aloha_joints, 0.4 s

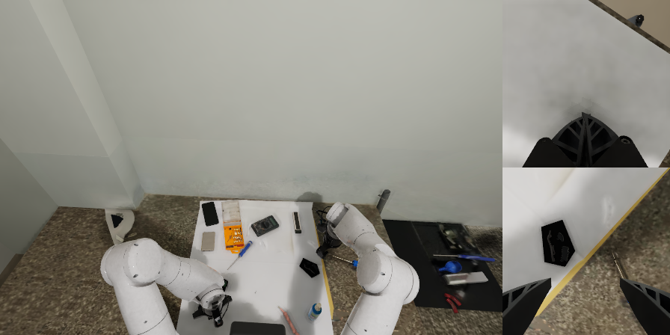R joints 43 -68 -82 -79 95 39 46, 475 -301 135, 1 0 -100, 71 -70 1, 79. L joints 129 68 -108 -138 -29 6 -30, 218 162 37, -6 1 -100, -50 87 4, 0. Camera -75 16 1179, 70 3 -71, 6 -100 2
[2.248, 1.180, -1.893, -2.410, -0.498, 0.108, -0.526, 0.01, 0.757, -1.184, -1.432, -1.377, 1.665, 0.682, 0.797, 0.98]

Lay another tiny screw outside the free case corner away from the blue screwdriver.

[2.325, 1.198, -1.888, -2.388, -0.476, 0.142, -0.488, 0.00, 0.757, -1.184, -1.432, -1.377, 1.665, 0.682, 0.797, 1.00]
